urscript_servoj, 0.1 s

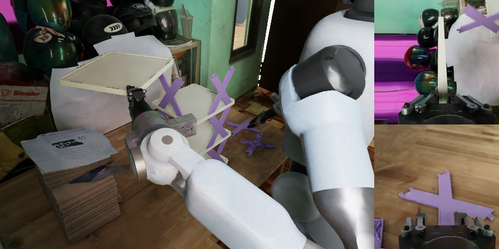R joints -49 60 45 44 -7 -4 -47, 509 -504 38, 66 23 -71, 33 -94 1, 53. L joints 104 -53 -80 -129 24 -27 16, 416 337 589, 92 -39 0, 0 0 -100, 15. Camera -133 683 893, 58 -60 -55, -72 -70 0
servoj([-0.8634, 1.0505, 0.7915, 0.7651, -0.1158, -0.0719, -0.8184]) # right
rq_move(125) # right
servoj([1.8167, -0.9301, -1.4009, -2.2575, 0.4230, -0.4738, 0.2821]) # left
rq_move(218) # left

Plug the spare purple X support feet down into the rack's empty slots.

servoj([-0.8482, 1.0428, 0.7924, 0.7255, -0.1140, -0.0479, -0.8230]) # right
rq_move(122) # right
rq_move(255) # left
